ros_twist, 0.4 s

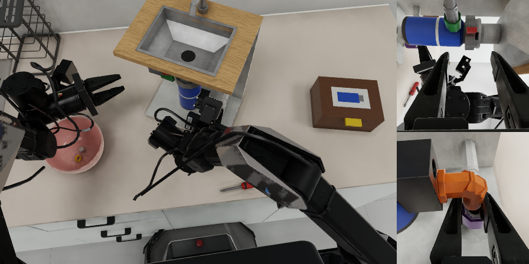R 416 -76 75, 79 -49 -36, -54 -84 -5, 17. L 452 150 193, 31 -95 -3, 2 -2 100, 37. Camera 54 20 763, 41 -6 -91, -14 -99 0

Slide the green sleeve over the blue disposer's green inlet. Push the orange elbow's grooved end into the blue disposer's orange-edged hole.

right_twist: {linear: {x: 0.001, y: -0.001, z: -0.001}, angular: {x: -0.02, y: 0.00, z: -0.01}}
right_gripper: {position: 0.029}
left_twist: {linear: {x: 0.000, y: 0.000, z: 0.000}, angular: {x: 0.00, y: 0.00, z: 0.00}}
left_gripper: {position: 0.037}
